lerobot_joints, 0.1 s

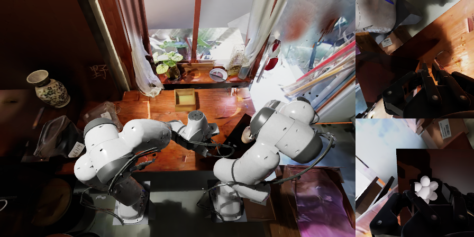R joints -34 3 -11 -141 2 141 -98, 331 -610 128, -3 4 -100, -77 64 5, 63. L joints -38 -4 -24 -144 -26 151 -4, 223 -175 174, -7 -27 -96, 59 77 -26, 18. Camera -198 0 1203, 52 0 -85, -2 -100 -1
{"right_j1.pos": -34.0, "right_j2.pos": 2.6, "right_j3.pos": -11.4, "right_j4.pos": -140.8, "right_j5.pos": 1.8, "right_j6.pos": 140.5, "right_j7.pos": -98.3, "right_grip.pos": 71, "left_j1.pos": -38.1, "left_j2.pos": -3.6, "left_j3.pos": -23.6, "left_j4.pos": -144.2, "left_j5.pos": -26.3, "left_j6.pos": 150.6, "left_j7.pos": -4.3, "left_grip.pos": 20}

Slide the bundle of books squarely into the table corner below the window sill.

{"right_j1.pos": -37.3, "right_j2.pos": 7.7, "right_j3.pos": -14.1, "right_j4.pos": -132.3, "right_j5.pos": 1.3, "right_j6.pos": 129.1, "right_j7.pos": -103.8, "right_grip.pos": 45, "left_j1.pos": -40.4, "left_j2.pos": 9.4, "left_j3.pos": -25.2, "left_j4.pos": -136.0, "left_j5.pos": -22.9, "left_j6.pos": 154.5, "left_j7.pos": -8.4, "left_grip.pos": 14}
